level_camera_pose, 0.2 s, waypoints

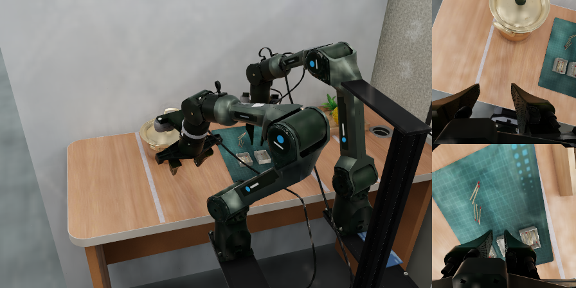R 125 695 1098, -1 100 1, 99 1 -11, 20. L -75 622 869, -20 92 33, 85 0 52, 60. Camera 734, 0 54 84, 100 0 0
R531674524499600501599501489020 L481656467480592533585500552060

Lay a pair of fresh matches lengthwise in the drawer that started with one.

R529673530497600501594503467021 L481655467480592533585500552060
